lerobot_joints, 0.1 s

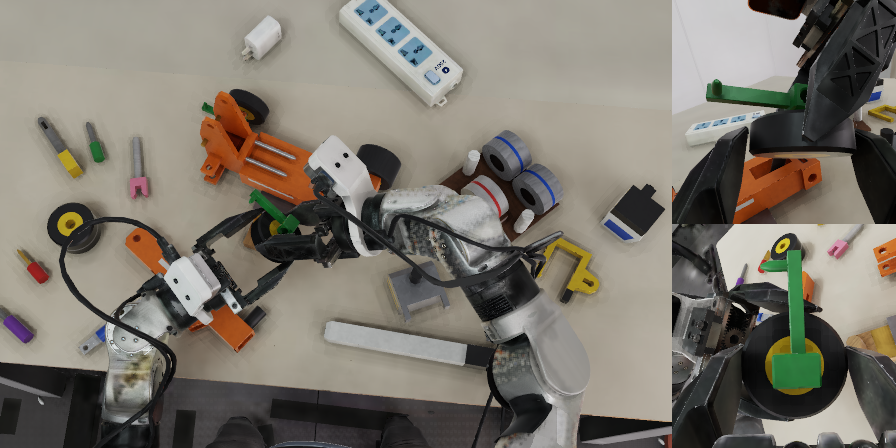R joints -75 -24 43 27 73 58 32, 304 90 141, -5 87 -49, 80 -26 -55, 56. L joints -1 16 11 -15 -15 3 -50, 299 96 139, 69 -71 11, -69 -70 -17, 56. Camera 60 -6 935, 32 5 -95, 15 -99 0
{"right_j1.pos": -74.7, "right_j2.pos": -24.3, "right_j3.pos": 43.0, "right_j4.pos": 27.3, "right_j5.pos": 73.2, "right_j6.pos": 58.2, "right_j7.pos": 32.2, "right_grip.pos": 68, "left_j1.pos": -1.2, "left_j2.pos": 15.7, "left_j3.pos": 11.1, "left_j4.pos": -15.4, "left_j5.pos": -15.4, "left_j6.pos": 2.7, "left_j7.pos": -50.4, "left_grip.pos": 68}

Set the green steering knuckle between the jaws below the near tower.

{"right_j1.pos": -74.7, "right_j2.pos": -24.3, "right_j3.pos": 43.0, "right_j4.pos": 27.3, "right_j5.pos": 73.1, "right_j6.pos": 58.2, "right_j7.pos": 32.2, "right_grip.pos": 53, "left_j1.pos": -1.3, "left_j2.pos": 15.7, "left_j3.pos": 11.1, "left_j4.pos": -15.4, "left_j5.pos": -15.2, "left_j6.pos": 2.7, "left_j7.pos": -50.4, "left_grip.pos": 50}
